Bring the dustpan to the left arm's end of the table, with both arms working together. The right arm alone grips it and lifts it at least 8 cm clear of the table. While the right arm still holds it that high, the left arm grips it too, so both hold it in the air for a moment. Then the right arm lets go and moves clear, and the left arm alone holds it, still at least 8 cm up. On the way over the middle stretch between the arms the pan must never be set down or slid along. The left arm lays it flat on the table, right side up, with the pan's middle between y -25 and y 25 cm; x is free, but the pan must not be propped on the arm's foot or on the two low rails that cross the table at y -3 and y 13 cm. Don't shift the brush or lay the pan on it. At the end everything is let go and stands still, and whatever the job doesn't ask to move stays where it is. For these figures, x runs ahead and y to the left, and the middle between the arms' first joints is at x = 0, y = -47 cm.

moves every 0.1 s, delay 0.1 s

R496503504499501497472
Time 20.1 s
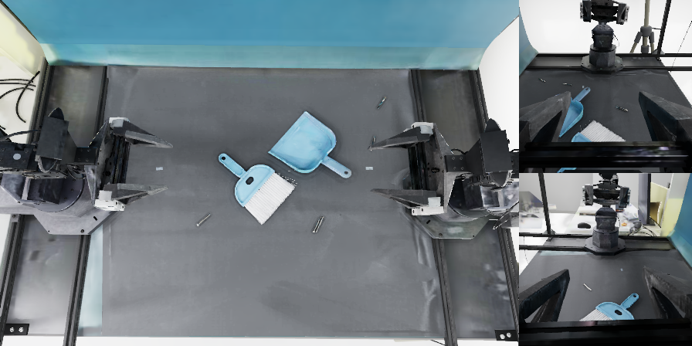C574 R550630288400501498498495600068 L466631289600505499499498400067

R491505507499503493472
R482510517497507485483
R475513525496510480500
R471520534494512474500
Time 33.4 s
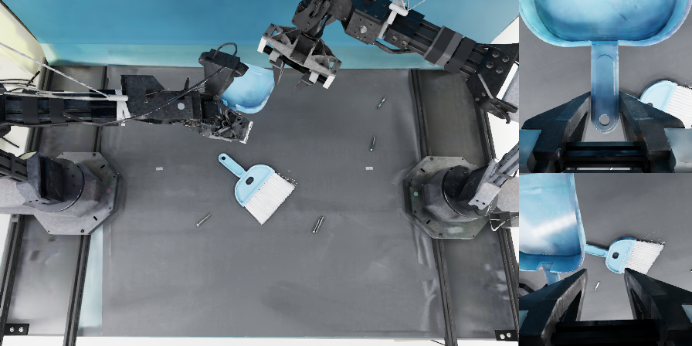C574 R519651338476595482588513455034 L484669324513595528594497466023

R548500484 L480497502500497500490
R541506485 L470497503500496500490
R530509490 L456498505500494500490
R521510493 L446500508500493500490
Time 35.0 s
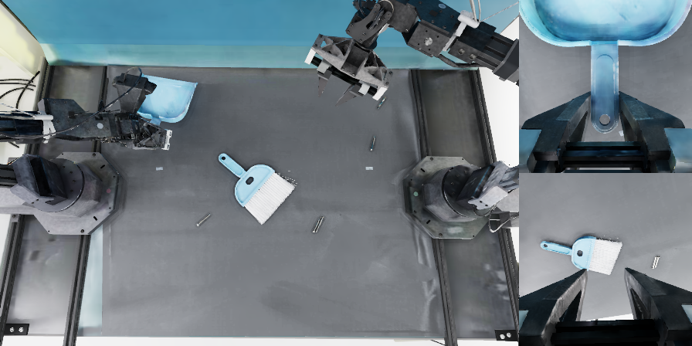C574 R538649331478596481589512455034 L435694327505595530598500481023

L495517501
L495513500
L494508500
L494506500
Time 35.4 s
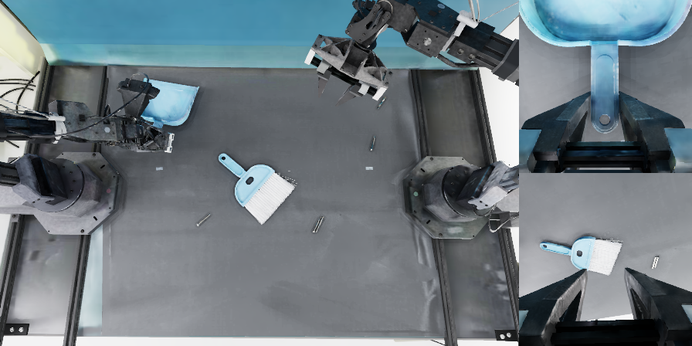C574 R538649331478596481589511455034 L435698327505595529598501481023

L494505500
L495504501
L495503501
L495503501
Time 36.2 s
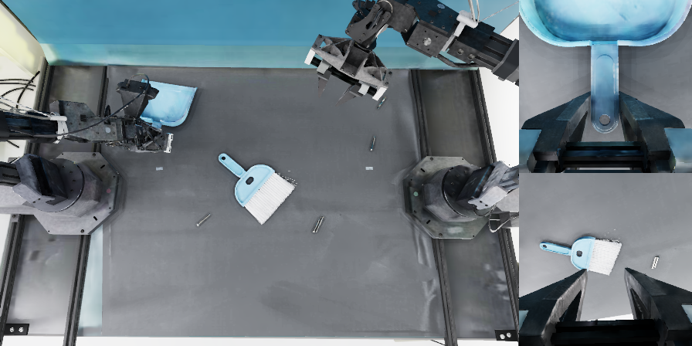C574 R538649331478596481589511455034 L434699327504596529598501482023

hold
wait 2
L500497499500500500528
L500493498500500500528
L500484496500499499522
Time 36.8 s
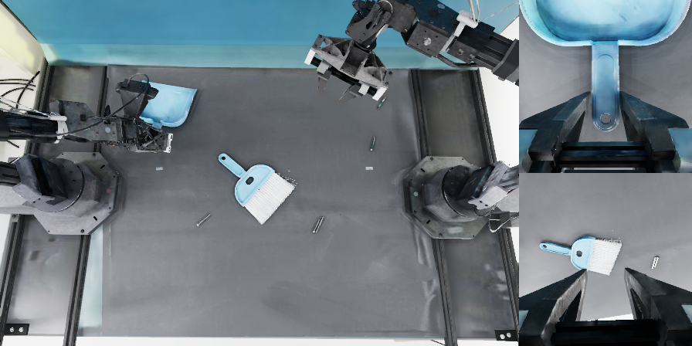C574 R538649331478596481589511455034 L434699327504596529598502482027

L501476495
L504463494
L505454495
L506452496
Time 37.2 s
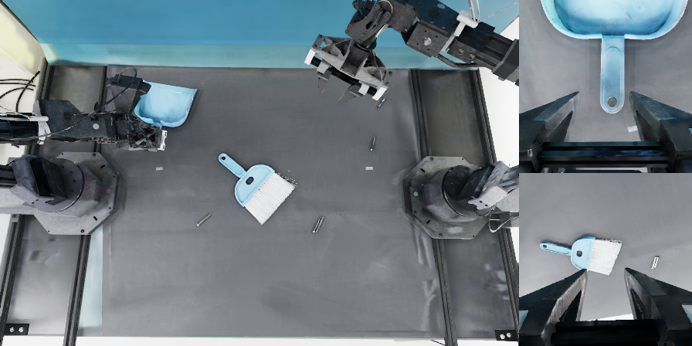C574 R538649331478596481589511455034 L432691326502596529599502485049

L506455498
L506466499
L507474500
L507484500
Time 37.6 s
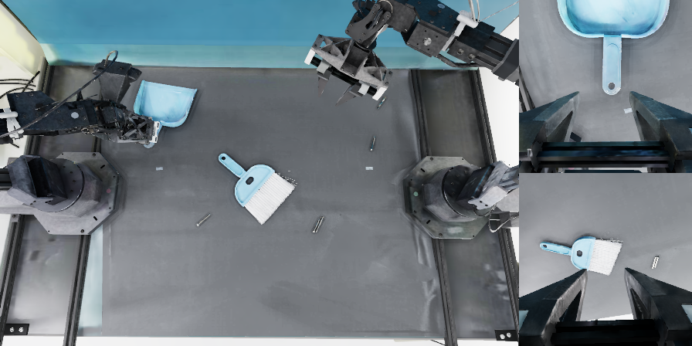C574 R538649331478596481589511455034 L432678325502596529599502485049

L507490500
L506494500
L506494500
L506494500
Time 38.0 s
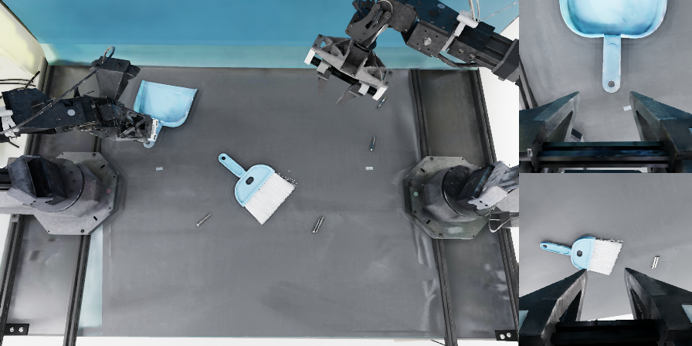C574 R538649331478596481589511455034 L432676325502596528599502485049

L506495500
L505496500
L504497500
L502499500
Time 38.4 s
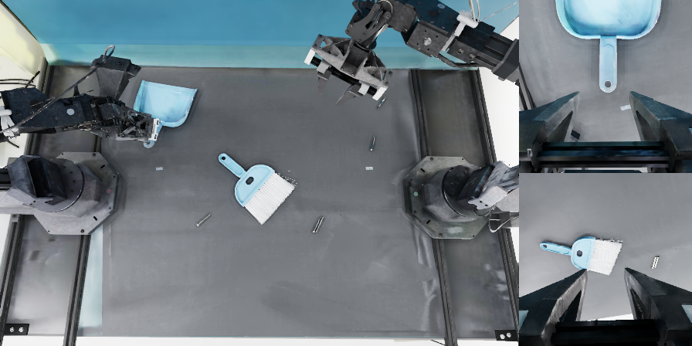C574 R538649331478596481589511455034 L433675325503596529599501484049

hold
hold
hold
hold
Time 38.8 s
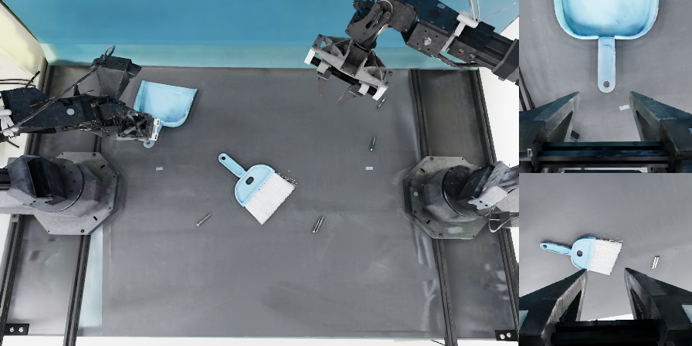C574 R538649331478596481589511455034 L433675325504596529599501484049

hold
hold
hold
hold
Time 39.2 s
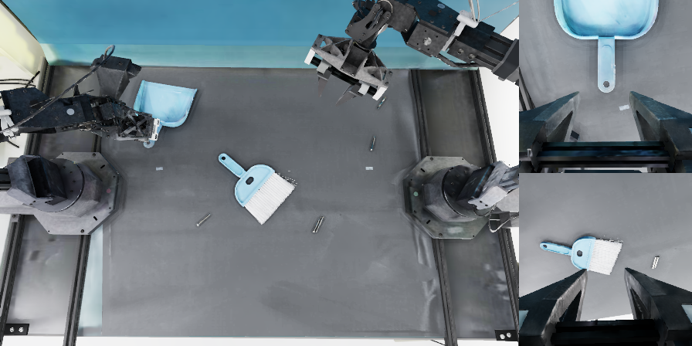C574 R538649331478596481589511455034 L433675325504596529599501484049

hold
hold
hold
hold
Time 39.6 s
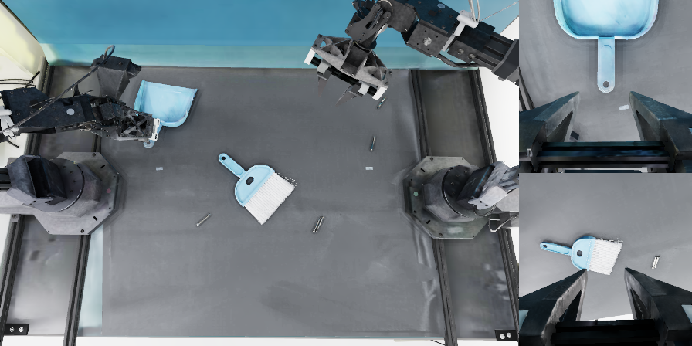C574 R538649331478596481589511455034 L434675325504596529599501484049

done
